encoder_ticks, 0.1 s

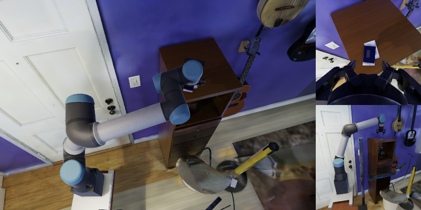R joints -258 -68 52 -88 -65 -59, 620 383 482, 12 46 -88, 97 -26 0, 75. Camera 446 -258 1325, 1 51 -86, 100 -1 0
-883,1275,2640,1045,1313,1372,75

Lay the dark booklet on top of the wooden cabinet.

done
